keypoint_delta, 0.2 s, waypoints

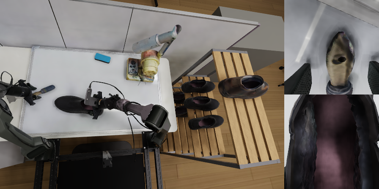R -81 963 210, -51 86 6, 10 -2 100, 75. L -416 1031 286, 32 92 22, -53 -2 85, 56. Camera 1057, 23 93 30, 97 -24 0

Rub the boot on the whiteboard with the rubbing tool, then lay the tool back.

R502506499504499538496501458 L499500500530501453470499548
